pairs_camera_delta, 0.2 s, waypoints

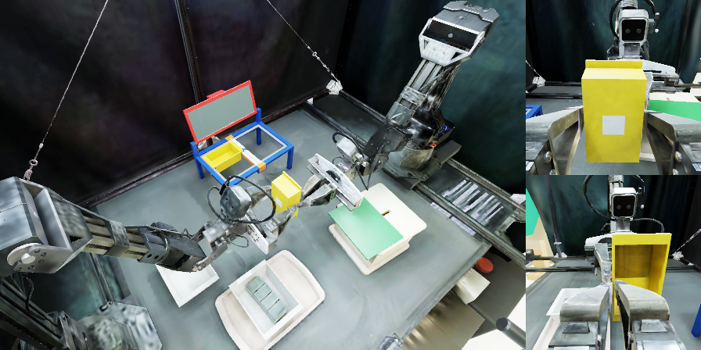R 81 60 607, -83 43 -36, -56 -63 54, 2. L 38 57 607, 80 -46 39, 60 60 -53, 55. Camera 681, 0 -65 -76

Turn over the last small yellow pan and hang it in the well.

R: position x=+1 y=+0 z=-1 rotation rx=+0.0 ry=-0.1 rz=+0.1 grip=-2 | L: position x=+0 y=+0 z=+0 rotation rx=+0.0 ry=+0.2 rz=+0.2 grip=+8
